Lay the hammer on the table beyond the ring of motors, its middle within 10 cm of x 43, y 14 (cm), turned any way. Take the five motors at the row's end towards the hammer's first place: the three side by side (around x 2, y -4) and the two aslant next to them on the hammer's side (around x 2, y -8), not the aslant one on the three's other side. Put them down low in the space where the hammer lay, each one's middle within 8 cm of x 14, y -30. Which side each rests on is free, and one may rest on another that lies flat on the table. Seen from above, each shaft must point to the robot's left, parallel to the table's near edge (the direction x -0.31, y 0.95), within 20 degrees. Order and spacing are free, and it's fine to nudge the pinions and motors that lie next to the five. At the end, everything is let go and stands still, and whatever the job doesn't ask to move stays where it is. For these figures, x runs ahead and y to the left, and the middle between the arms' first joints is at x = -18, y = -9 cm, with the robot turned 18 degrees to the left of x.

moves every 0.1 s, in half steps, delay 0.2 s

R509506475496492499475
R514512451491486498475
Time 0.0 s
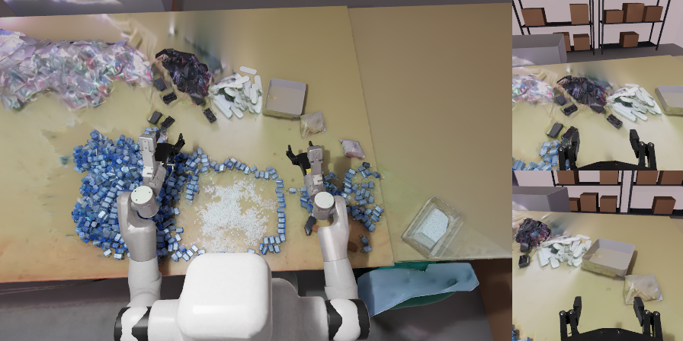C568 R535785389479526594598501522070e565779248 L424758385511526596599497490070e413783255

R530520425487480494483
R532526410484474494500
R542530396482472490500
R545534387479470487500
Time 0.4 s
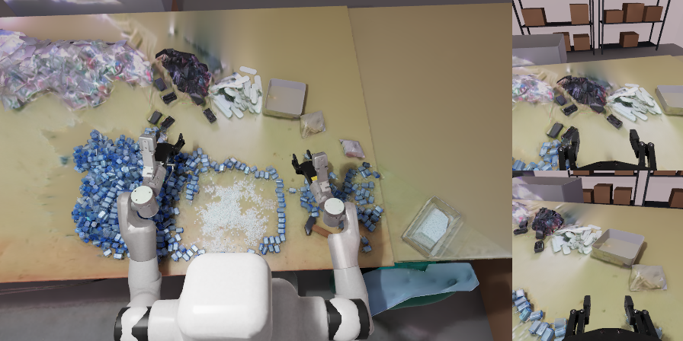C568 R538787376465534588593502536046e574775241 L424758385511526596599497490070e413783255

R543536383481468485500
R543536383482468484500
R542542384482468484500
R541546386482468484500
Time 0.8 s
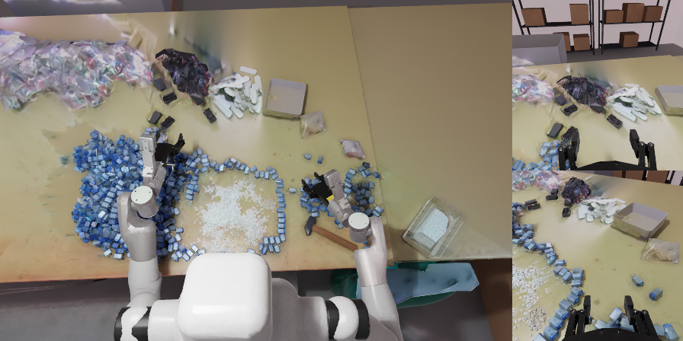C568 R545793354450547573583501556046e588763228 L424758385511526596599497490070e413783255

R539552387482470484500
R539556387482470484500
R538556395485472484500
R537554404486474485500
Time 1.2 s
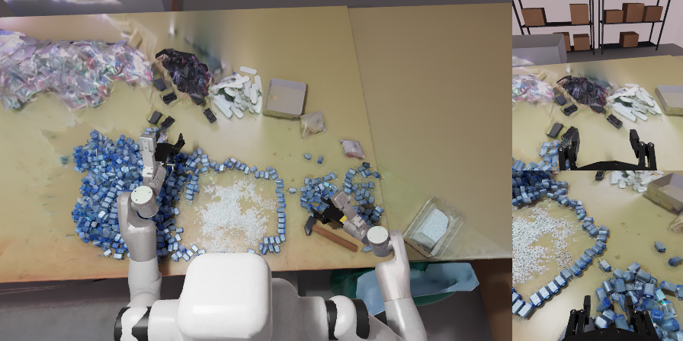C568 R552801332441559555568500574046e598750218 L424758385511526596599497490070e413783255

R530546419489480488500
R526538432491484489500
R513520461494490495500
R506508487
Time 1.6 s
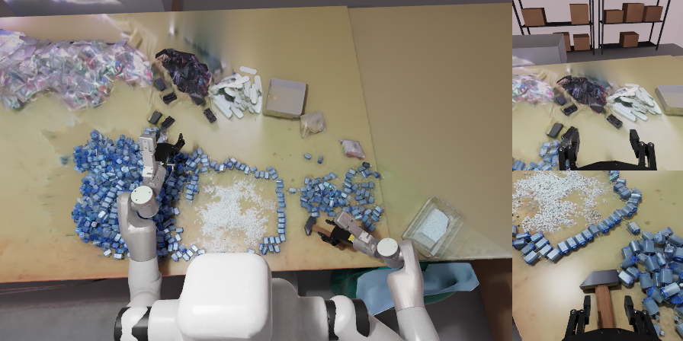C568 R557810316439567541555500583046e601742214 L424758385511526596599497490070e413783255

hold
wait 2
R505512507500492500500
R505524515500484500500
R504532522500486497500
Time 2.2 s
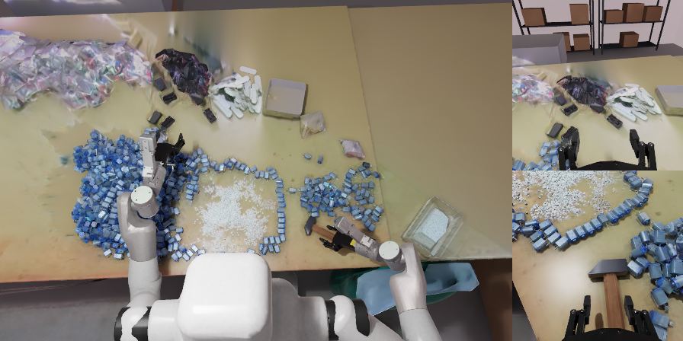C568 R558812314437568538552501585046e602740215 L424758385511526596599497490070e413783255

R500534524501488499500
R497528516501494499500
R496522510
R495512506500500500460
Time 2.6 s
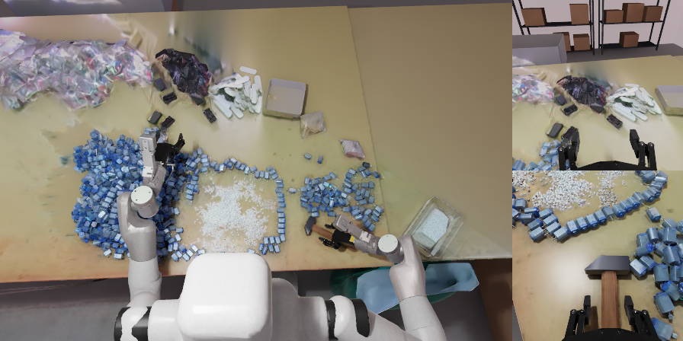C568 R558818317435569533545500589046e604742222 L424758385511526596599497490070e413783255

R497506503501500501460
R500502503501500501467
R499502501500500500477
R499490501500500500477
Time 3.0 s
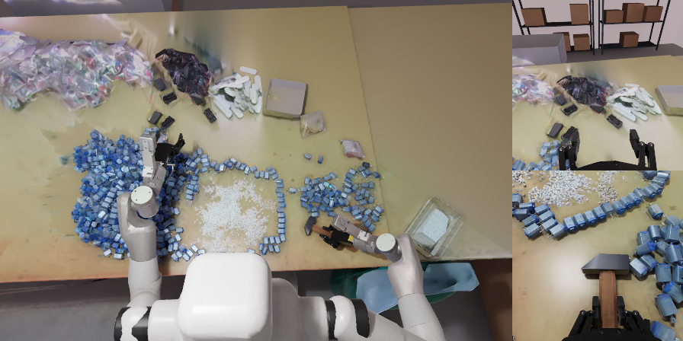C568 R558820318435569533545500589024e604743223 L424758385511526596599497490070e413783255

R500478500500500500477
R497462503
R493454507
R488452513
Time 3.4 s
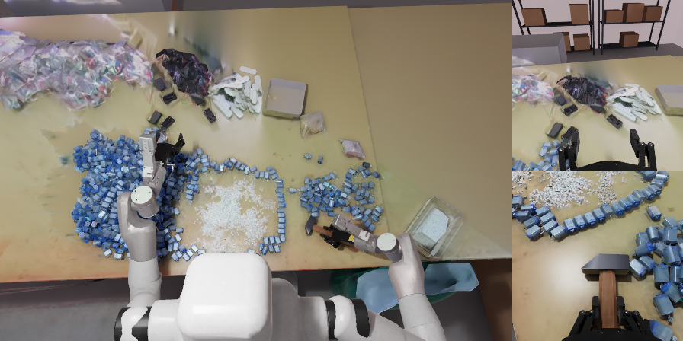C568 R558817318435569533545500589024e605742223 L424758385511526596599497490070e413783255

R483454519501502501490
R480462522
R479468524
R487478518
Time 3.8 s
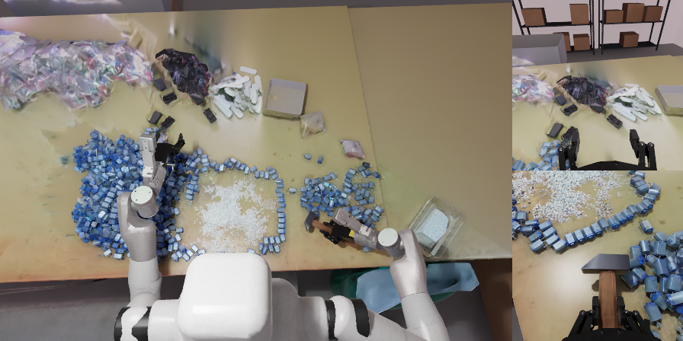C568 R555809320436569533546501589024e606741223 L424758385511526596599497490070e413783255

R492488509
R497496503
R497496503
R497496503
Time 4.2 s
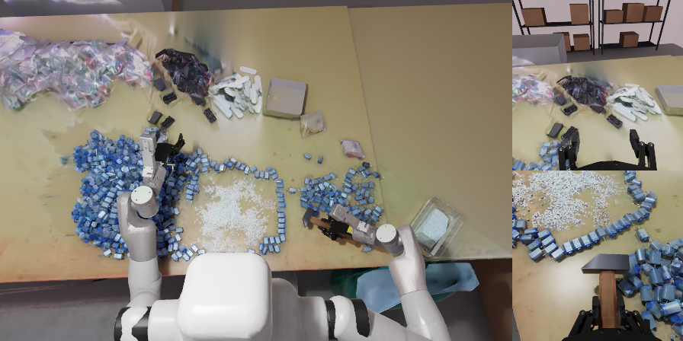C568 R554807323435569533546500589024e606741224 L424758385511526596599497490070e413783255

R497496503
R497496503
R497496503
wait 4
R485492519501502499490
R468484539501504499490
R448474564503504500490
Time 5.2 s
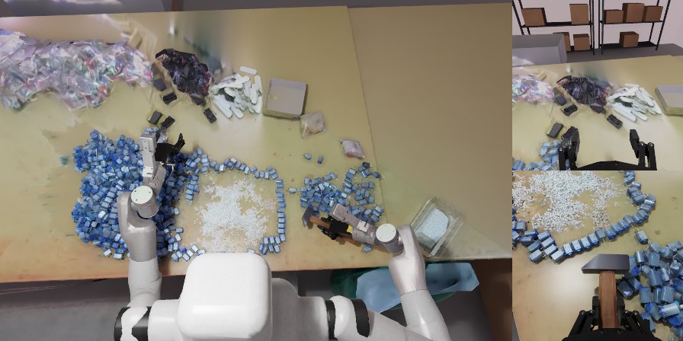C568 R553807324436569534547500588024e606742227 L424758385511526596599497490070e413783255

R438470578503506500490
R429472595506506500490
R422476602507508501490
R421484606507508501490
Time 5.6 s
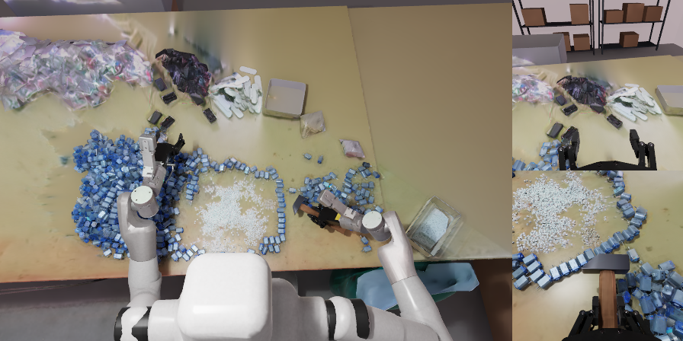C568 R542804337438570537551500586024e605748238 L424758385511526596599497490070e413783255

R418486609507508501490
R417488611507508501490
R414488608506508503490
R414490605506510503490
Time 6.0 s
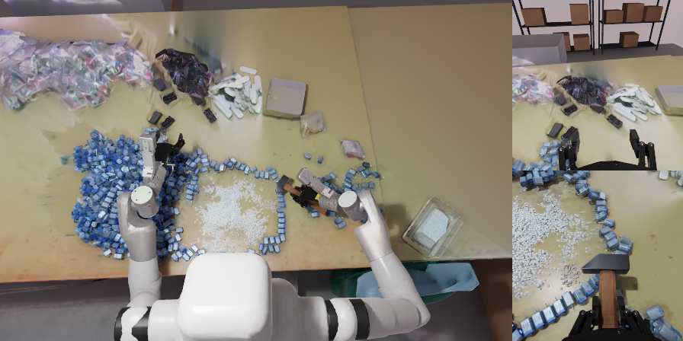C568 R527804356442570542557497582024e596759255 L424758385511526596599497490070e413783255

R414490605506510503490
R412492601503508503490
R412494601504508501490
R418498598504508501490
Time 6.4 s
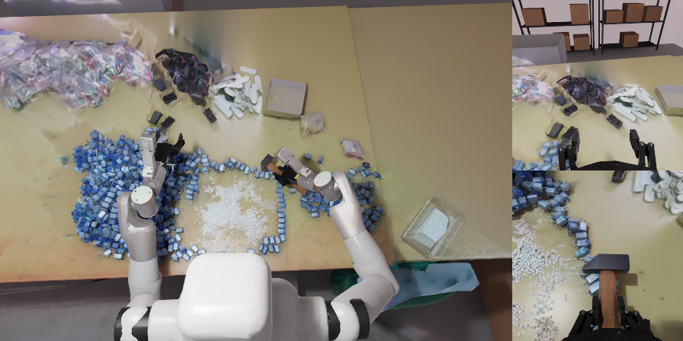C568 R512804376445569548562496578024e581765273 L424758385511526596599497490070e413783255

R419504591501506501490
R425512583501506501490
R431514577503506500490
R434520570503506500490
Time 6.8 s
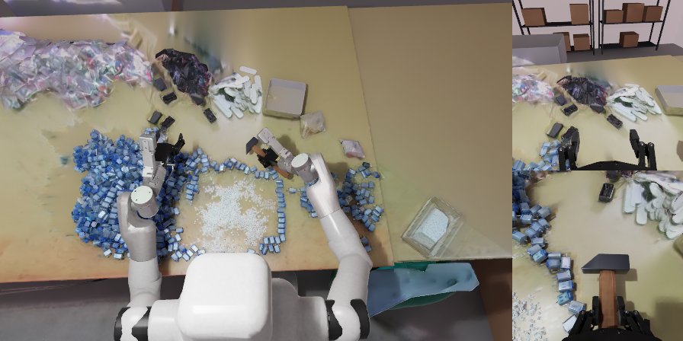C568 R497806394448568552567494574024e564765287 L424758385511526596599497490070e413783255

R436522569503506500490
R441524560
R446526554500504500490
R462528539
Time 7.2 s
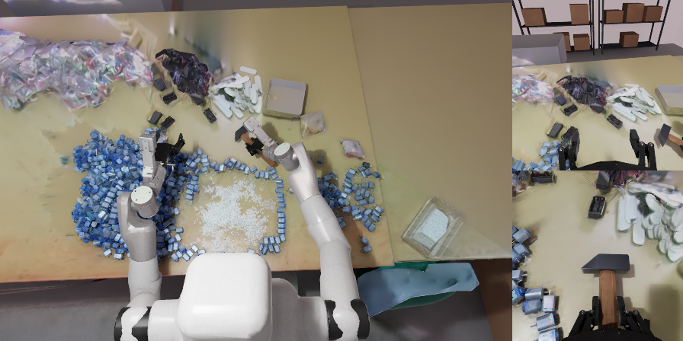C568 R487812408450567555570493571024e550760297 L424758385511526596599497490070e413783255

R472528523
R485526511
R492524503
R494512500
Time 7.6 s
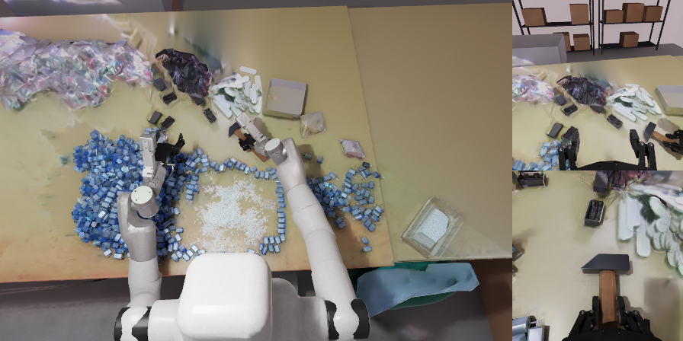C568 R482818413451567556571493570024e540754303 L424758385511526596599497490070e413783255

R496506499
R494500500501500499525
R496500499500500500525
R496500499500500500521e507496504
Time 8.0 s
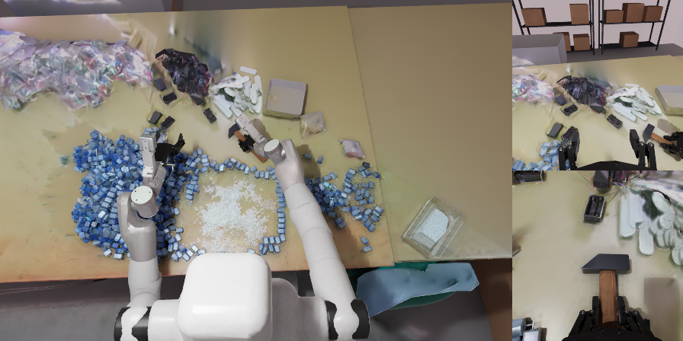C568 R482820414452567556571493570026e538752304 L424758385511526596599497490070e413783255

R497502497500500500505e507496504
R507504501
hold
R498504496
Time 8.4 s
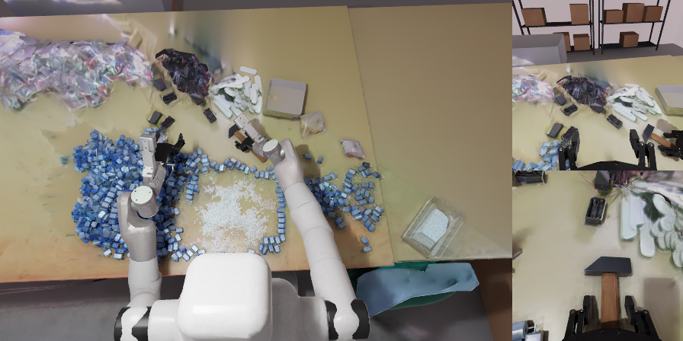C568 R481819414452567557571492570047e538752305 L424758385511526596599497490070e413783255

R500504497
hold
hold
hold
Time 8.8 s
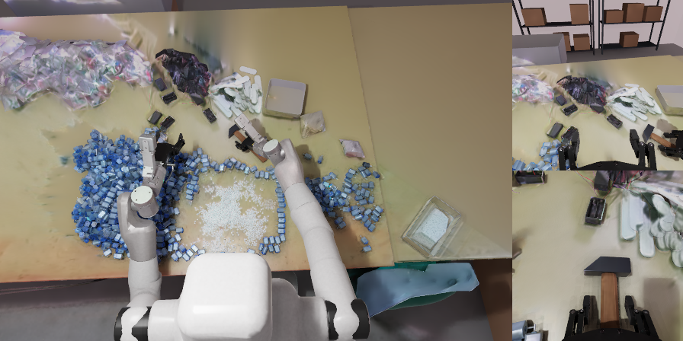C568 R481820413452567556571493570047e538752304 L424758385511526596599497490070e413783255

hold
R504488496
R509476490
R514468469497490497500
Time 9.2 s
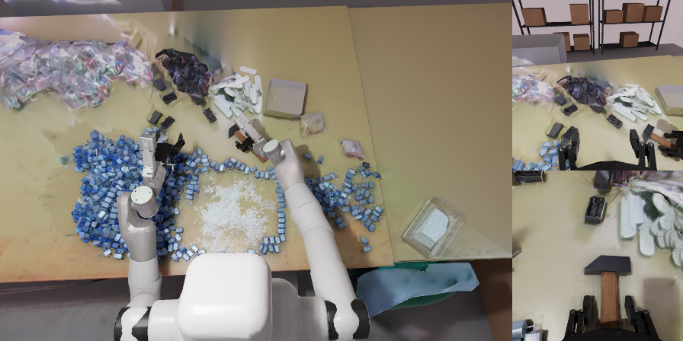C568 R481819413452567556571493570047e541753304 L424758385511526596599497490070e413783255

R514466451494482495500
R516470425491464489500
R513478402489450485500
R522486388487442478488
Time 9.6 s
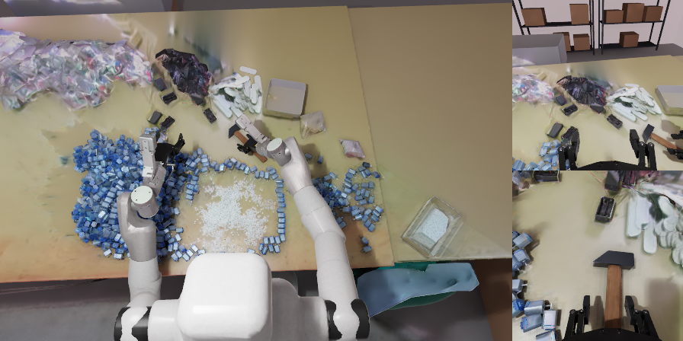C568 R482812403446571545560494580047e551755302 L424758385511526596599497490070e413783255

R520484381490436475488
R519482380494434473491
R516482380496434472500
R515488382498434472500
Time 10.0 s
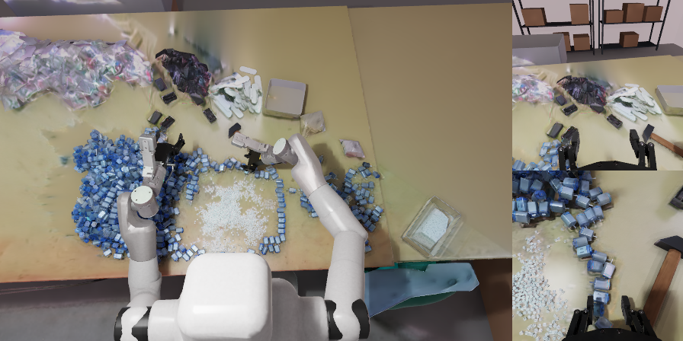C568 R485810377445583514518496598036e564750302 L424758385511526596599497490070e413783255

R513490383503434473500
R513498383506436473500e532450515
R511504383507436474500e524446519
R514508386511436475500
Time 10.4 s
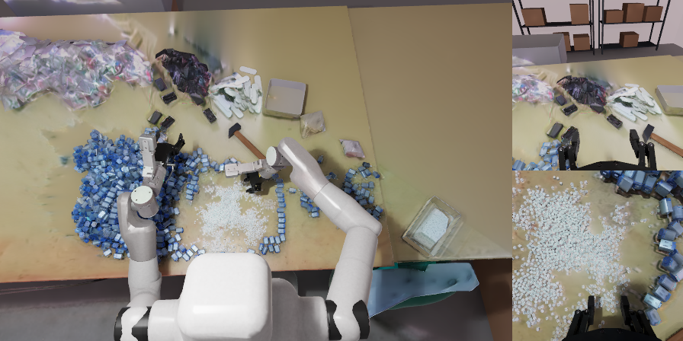C568 R488810352462592491471497596036e571743304 L424758385511526596599497490070e413783255

R512510387513436477500
R511514383513436479500
R508514383515436481500e495452520
R509514388516438482500e489446525
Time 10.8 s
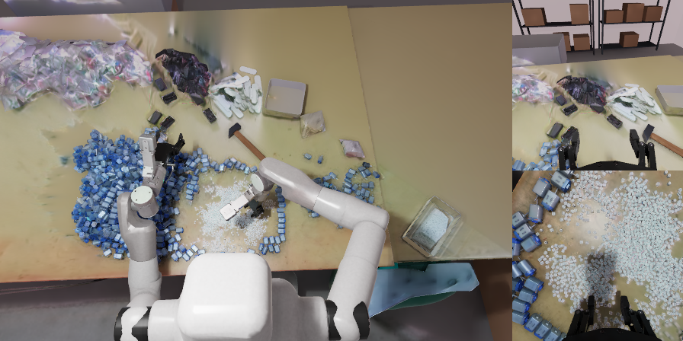C568 R491812329483598487432498573036e573735307 L424758385511526596599497490070e413783255

R510508399519440485500
R503506419516454491500
R502506432511464494500e474464520
R501502463505480497500e480468517
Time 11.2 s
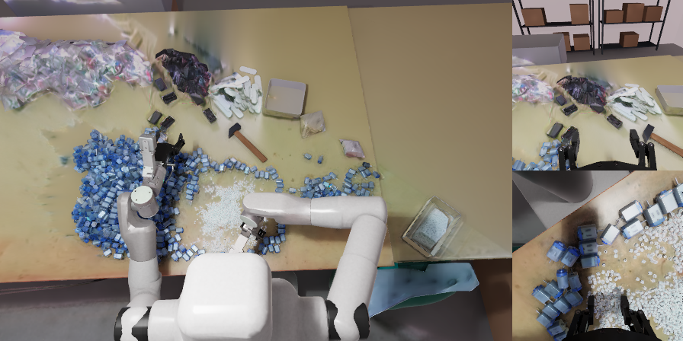C568 R493815309497600495409500542036e571728310 L424758385511526596599497490070e413783255

R501496493504492498500
R497496503
hold
hold
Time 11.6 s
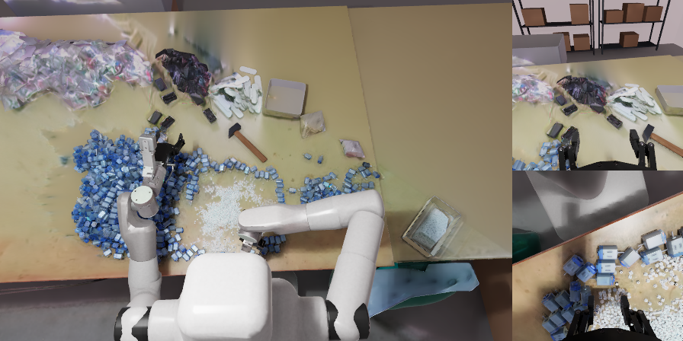C568 R493816305499600497406500534035e569725312 L424758385511526596599497490070e413783255

R496508499500494500500
R492516500500488500500
R490520499500486500500e472480513
R489522498499486499500e467474516
R496518504501490499500
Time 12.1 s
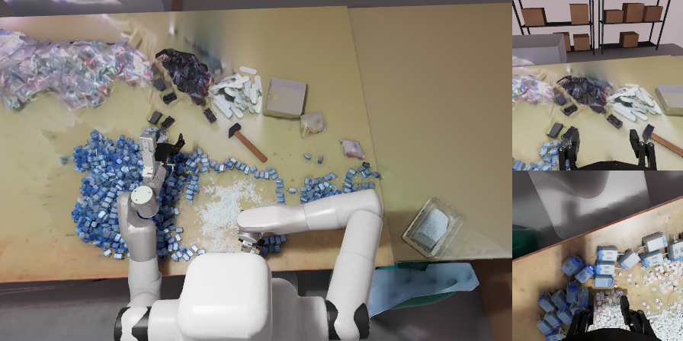C568 R491818304498600496404500528035e567725313 L424758385511526596599497490070e413783255

R497518506
R508510500
R514504496e499478504
R508500485e492476506
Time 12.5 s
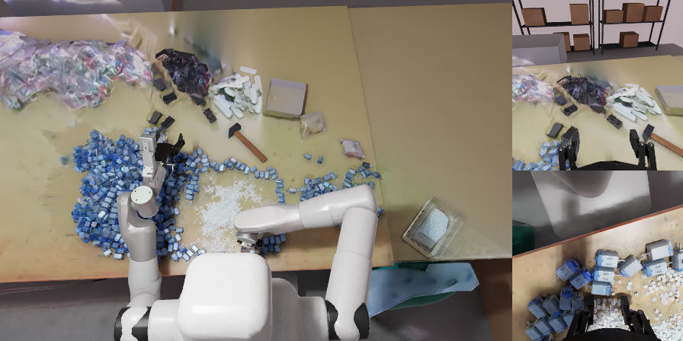C568 R491821305499600497403500524035e564722314 L424758385511526596599497490070e413783255

R500498482
R493498478
R492500482
R495500490
